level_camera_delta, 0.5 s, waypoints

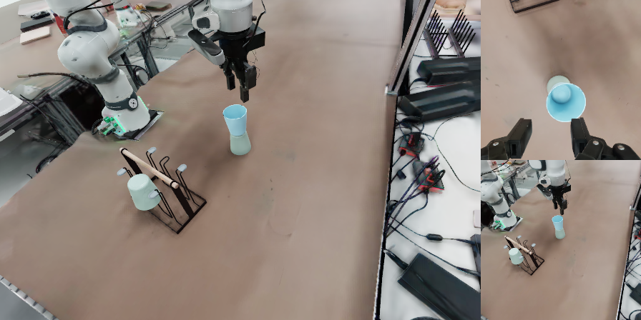R -56 393 617, -8 99 9, -58 -12 81, 46. Camera 648, -9 74 67, 99 12 0

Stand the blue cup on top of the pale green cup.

R499494499499500500516
